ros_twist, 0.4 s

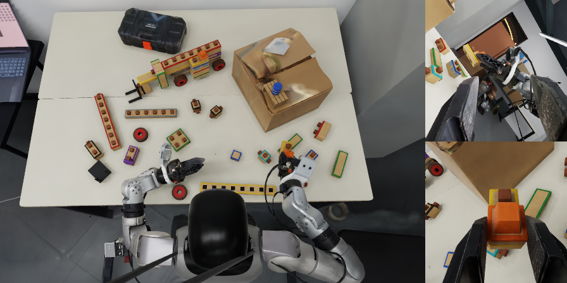R 263 -224 136, 90 -7 -44, -24 -90 -35, 31. L 239 44 169, 24 -94 25, -55 9 83, 46. Camera 14 3 1034, 32 0 -95, -2 -100 -1

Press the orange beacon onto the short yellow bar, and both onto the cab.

right_twist: {linear: {x: 0.007, y: -0.091, z: -0.045}, angular: {x: -0.33, y: 0.23, z: -0.58}}
right_gripper: {position: 0.000}
left_twist: {linear: {x: 0.000, y: 0.000, z: 0.000}, angular: {x: 0.00, y: 0.00, z: 0.00}}
left_gripper: {position: 0.047}
